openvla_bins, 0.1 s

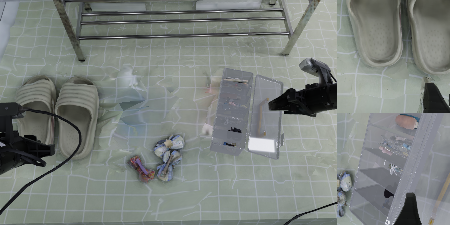R 282 -12 752, -60 19 78, 80 15 58, 54. L -288 66 632, -1 -6 100, 100 -2 0, 20. Camera 761, 0 -45 -89

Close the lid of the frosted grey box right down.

131 128 129 127 127 142 140 128 128 128 128 128 128 49
